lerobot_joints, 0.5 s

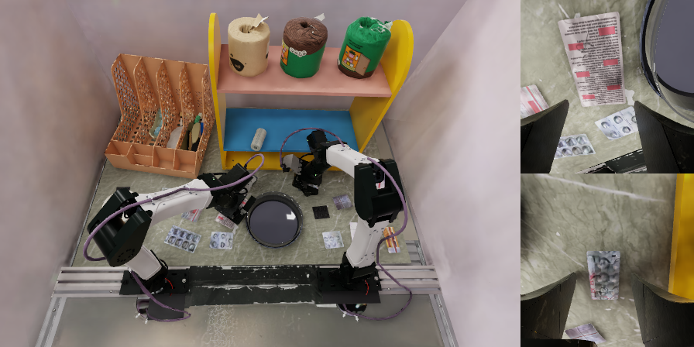R joints 13 109 70 -43 -18 -64, 338 -202 17, 6 33 -94, 98 -20 -1, 67. L joints -49 90 56 -36 -7 -9, 217 83 56, 32 -18 -93, -60 -80 -5, 80. Camera -175 24 944, 52 -5 -85, -2 -100 4
{"right_j1.pos": 13.2, "right_j2.pos": 109.3, "right_j3.pos": 69.9, "right_j4.pos": -43.2, "right_j5.pos": -18.1, "right_j6.pos": -63.8, "right_grip.pos": 75, "left_j1.pos": -48.9, "left_j2.pos": 89.9, "left_j3.pos": 56.2, "left_j4.pos": -35.7, "left_j5.pos": -6.5, "left_j6.pos": -9.4, "left_grip.pos": 89}

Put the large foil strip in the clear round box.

{"right_j1.pos": 13.2, "right_j2.pos": 109.8, "right_j3.pos": 70.7, "right_j4.pos": -43.9, "right_j5.pos": -17.9, "right_j6.pos": -64.0, "right_grip.pos": 74, "left_j1.pos": -49.7, "left_j2.pos": 82.5, "left_j3.pos": 35.9, "left_j4.pos": -1.0, "left_j5.pos": -15.1, "left_j6.pos": -16.1, "left_grip.pos": 100}
